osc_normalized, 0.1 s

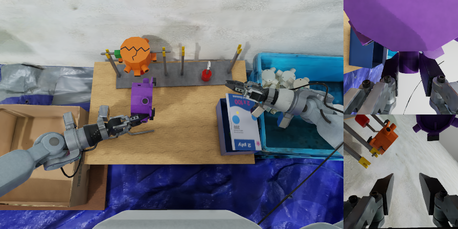R 473 -181 430, 32 95 2, -67 21 71, 33. L 355 97 434, 36 -91 -18, 13 -14 98, 23. Camera 143 1 1184, 28 1 -96, 0 -100 -2

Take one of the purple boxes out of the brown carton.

[0.009, 0.143, -0.003, -0.107, -0.055, 0.098, 0.32, 0.030, -0.108, 0.032, -0.100, -0.022, -0.027, 1.00]
